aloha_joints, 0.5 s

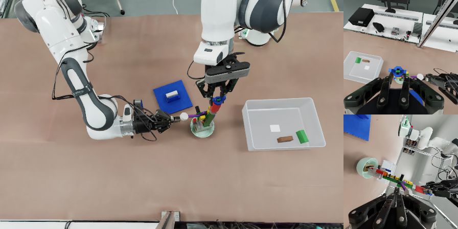R joints 23 50 4 -81 98 108 116, 598 41 226, -13 99 -5, -37 0 93, 0. L joints -70 7 33 -106 23 130 -63, 580 178 373, 47 9 -88, 25 -97 3, 31. Camera 871 50 1022, -35 -4 -94, 0 100 -4
[-1.223, 0.119, 0.575, -1.853, 0.393, 2.270, -1.094, 0.36, 0.408, 0.867, 0.071, -1.414, 1.715, 1.878, 2.029, 0.00]

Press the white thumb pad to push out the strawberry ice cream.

[-1.224, 0.119, 0.572, -1.862, 0.394, 2.277, -1.099, 0.00, 0.408, 0.867, 0.071, -1.414, 1.715, 1.878, 2.029, 0.00]
